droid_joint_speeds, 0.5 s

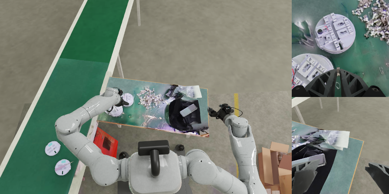R joints -143 -37 143 -117 60 37 17, 389 -442 219, 80 15 -58, 16 -99 -3, 79. L joints -9 -41 28 -91 -124 45 26, 501 191 116, 27 -16 -95, -34 -94 6, 4. Camera -105 27 1299, 49 -1 -87, -5 -100 -2

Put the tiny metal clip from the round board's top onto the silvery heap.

[0.00, 0.00, 0.00, 0.00, 0.00, 0.00, 0.00, 0.00, 0.15, -0.37, -0.08, 0.16, -0.24, -0.31, 0.25, 1.00]
